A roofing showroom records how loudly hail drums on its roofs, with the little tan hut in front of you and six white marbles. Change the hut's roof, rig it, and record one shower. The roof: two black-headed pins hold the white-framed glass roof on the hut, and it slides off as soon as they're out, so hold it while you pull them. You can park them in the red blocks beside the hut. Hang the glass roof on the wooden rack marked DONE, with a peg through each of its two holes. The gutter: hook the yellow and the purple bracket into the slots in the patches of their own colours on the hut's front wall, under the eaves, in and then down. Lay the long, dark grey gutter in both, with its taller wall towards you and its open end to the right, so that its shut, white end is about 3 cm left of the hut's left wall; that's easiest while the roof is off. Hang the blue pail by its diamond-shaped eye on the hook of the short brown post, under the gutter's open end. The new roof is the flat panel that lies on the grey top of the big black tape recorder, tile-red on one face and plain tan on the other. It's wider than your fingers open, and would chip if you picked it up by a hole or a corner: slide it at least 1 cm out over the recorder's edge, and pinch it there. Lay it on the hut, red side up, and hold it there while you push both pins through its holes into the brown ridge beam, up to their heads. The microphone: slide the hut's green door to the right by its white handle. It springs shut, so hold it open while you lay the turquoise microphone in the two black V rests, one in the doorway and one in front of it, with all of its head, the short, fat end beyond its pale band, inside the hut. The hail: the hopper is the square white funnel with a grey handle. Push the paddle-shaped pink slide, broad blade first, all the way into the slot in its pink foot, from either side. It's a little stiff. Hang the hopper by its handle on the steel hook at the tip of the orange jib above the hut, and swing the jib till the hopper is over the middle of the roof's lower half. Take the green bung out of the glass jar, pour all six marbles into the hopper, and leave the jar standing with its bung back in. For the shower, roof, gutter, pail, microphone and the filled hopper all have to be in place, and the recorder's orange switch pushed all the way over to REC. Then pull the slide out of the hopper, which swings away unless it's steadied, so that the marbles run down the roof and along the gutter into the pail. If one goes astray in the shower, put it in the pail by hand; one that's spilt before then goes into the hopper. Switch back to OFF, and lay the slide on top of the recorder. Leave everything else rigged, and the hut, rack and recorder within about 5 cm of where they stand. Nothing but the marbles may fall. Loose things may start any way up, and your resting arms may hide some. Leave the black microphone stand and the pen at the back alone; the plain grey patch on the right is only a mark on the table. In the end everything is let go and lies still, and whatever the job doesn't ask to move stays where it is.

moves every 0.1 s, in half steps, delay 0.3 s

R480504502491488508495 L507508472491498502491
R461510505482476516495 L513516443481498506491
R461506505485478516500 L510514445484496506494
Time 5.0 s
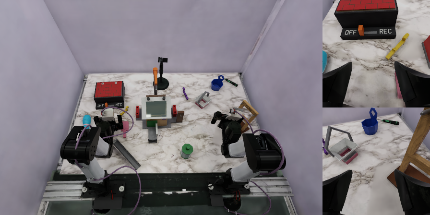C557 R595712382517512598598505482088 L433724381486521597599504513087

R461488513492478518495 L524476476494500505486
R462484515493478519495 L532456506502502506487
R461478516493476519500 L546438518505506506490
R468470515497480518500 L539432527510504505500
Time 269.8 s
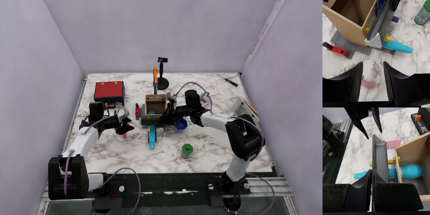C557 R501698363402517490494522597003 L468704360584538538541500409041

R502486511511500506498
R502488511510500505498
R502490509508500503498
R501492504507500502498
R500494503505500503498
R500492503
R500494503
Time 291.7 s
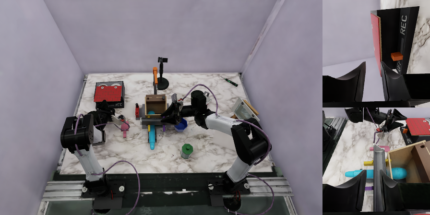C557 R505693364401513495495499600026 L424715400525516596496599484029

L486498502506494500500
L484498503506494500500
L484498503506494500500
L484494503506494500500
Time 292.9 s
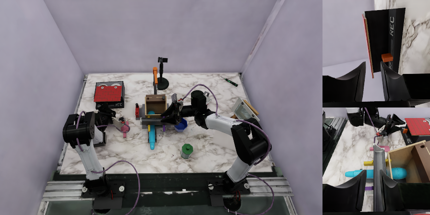C557 R505693364401513495495499600026 L424720400525518595497598482029

L484484503506494500500
L484484503506494500500
L486484505506494500500
L486484505506494500500
L484484503506494500500
L484484503506494500500
L484484503506494500500
L484484503506494500500
L484484503506494500500
L486484505506494500500
L488484505506496500500
L491484505506496500500
L493484504506496500500
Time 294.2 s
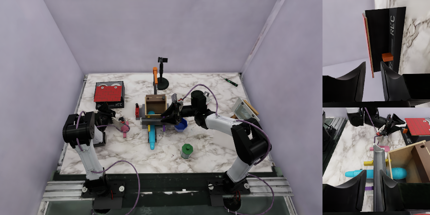C557 R505693364401513495495499600026 L424720400524518595497598482029

L493486504506496500500
L493486504506496500500
L493486504506496500500
L493486504506496500500
L493488504506496500500
L493488504
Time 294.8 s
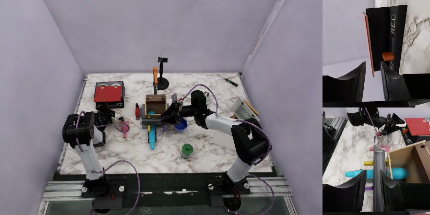C557 R505693364401513495495499600026 L423720400524517595497598483029

L493490504
L493492504
L493492504
L494494502
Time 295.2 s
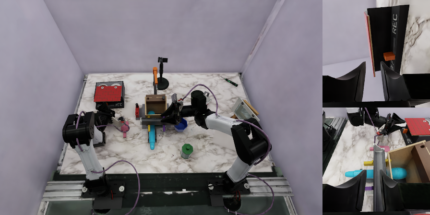C557 R505693364401513495495499600026 L423719400524516596497599484029

L494494502
L496496520
L496498535
L497500545
L496498538
L499504533
L504508529
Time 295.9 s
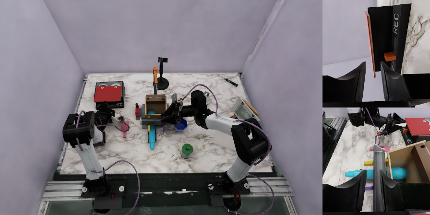C557 R505693364401513495495499600026 L423719402523515596497599485029

L504508531
L504508531
L504508529
L504508529
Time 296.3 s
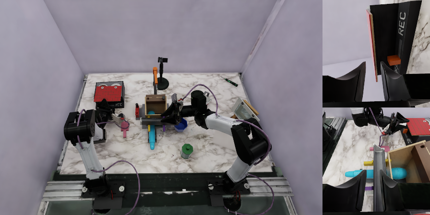C557 R505693364401513495495499600026 L422719406523514596497599486029

L504508526
L503506521
L503506516
L503506513
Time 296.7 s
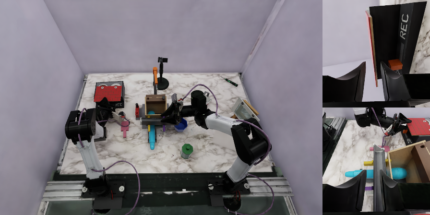C557 R505693364401513495495499600026 L422719409523514596497599486029

L504504510
L502504511
L502502511
L502502511
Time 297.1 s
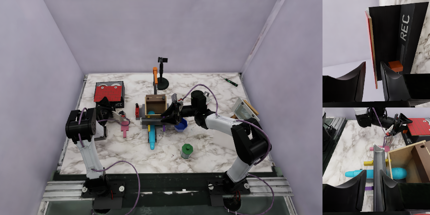C557 R505693364401513495495499600026 L422720410522514596497599486029

L502502511
L502502511
L502502511
L502502509
L502504506
L501504501
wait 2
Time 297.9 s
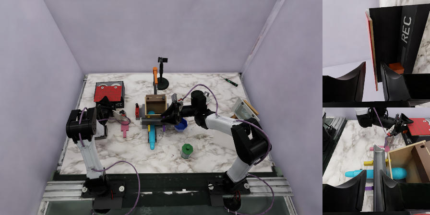C557 R505693364401513495495499600026 L423720411522515596497599486029

hold
L500500500500498500470
L500500500500498500470
L500500500500498500481
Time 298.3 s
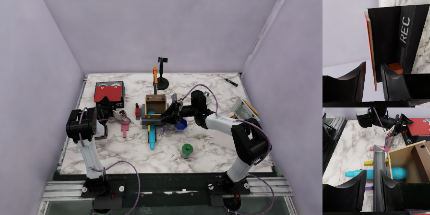C557 R505693364401513495495499600026 L423720411522515596497599485029

L502518496492500499495
L503518495492500499495
L503518495493500501495
L503518495493500501495
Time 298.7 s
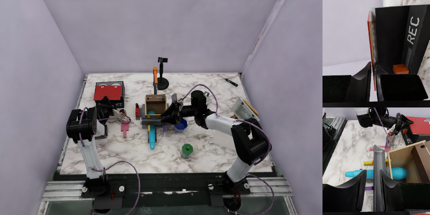C557 R505693364401513495495499600026 L423718412521512597497599489006

L503518495493500501495
L503518495493502501495
L502518493493502501495
L502518493493502501495
L500518494493500501495
L500518494493500501495
L500518494493500501495
L500518494493500501495
L500518494493500501495
L500518494493500501495
L500518494493500501495
L500518494493500501495
L500518494493500501495
L500518494493500501495
L500518494493500501495
L500518494493500501495
L502516496493500501495
R513484494482500500500 L502502490486502499495
R529468490466500501500 L502490487479502497495
R542448493452502503500 L504464486477502499495
R547430496443504505500 L502444485483500499495
R538426501441504509500 L501424489489500499495
R531432505440502510500 L500404494
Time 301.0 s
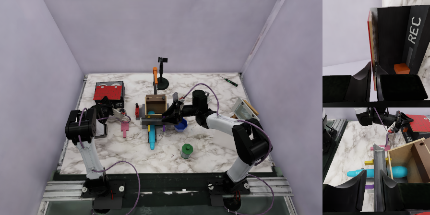C557 R507692365401513496497505600026 L423716412521516596498599484005

R520454504440502508500 L503384497507498502495
R514466507443502508500 L504362502518498503495
R507480505451500505500 L504354507525496504496
R505488509454502506500 L519358491531496505496
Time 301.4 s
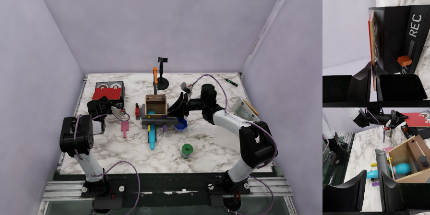C557 R514682367400508499501529596026 L423712408521529594500596471005

R503490513456502504500 L534366475534496505496
R502492514457502503500 L543380462534496505496
R502492517456504504500 L551392452532494503496
R502492517456504504500 L548396452531492502496
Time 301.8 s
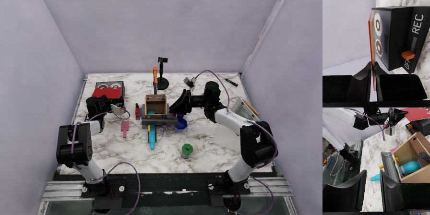C557 R515677368400504500502548588026 L425704405520532593499594467005

R502496517457504506500 L547394456533492501496
R502496520457506506500 L548394455536490498496
R500494521457508506500 L547396453536490498496
R499494523459508505500 L545404455534490496496
